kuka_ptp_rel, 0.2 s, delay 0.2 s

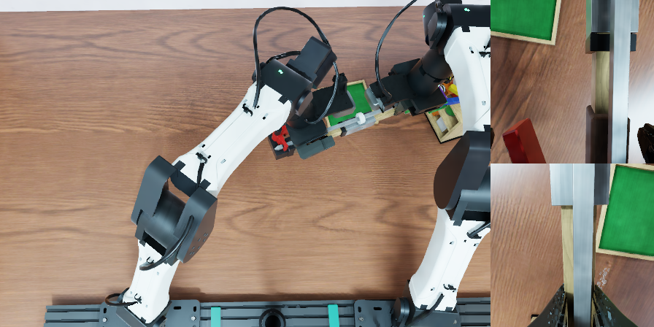R joints -3 126 117 -85 -11 -116, 409 -252 137, -6 18 -98, 93 36 1, 16. L joints -38 124 110 -59 12 31, 368 -73 137, 12 -33 -94, -94 -34 0, 93. Camera 22 31 905, 33 3 -94, 0 -100 -4

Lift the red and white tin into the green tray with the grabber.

R: GRIP(0.0)
L: PTP_REL {A1 -0.56, A2 -0.55, A3 -0.76, A4 0.22, A5 -0.25, A6 -0.49}
L: GRIP(79.6)
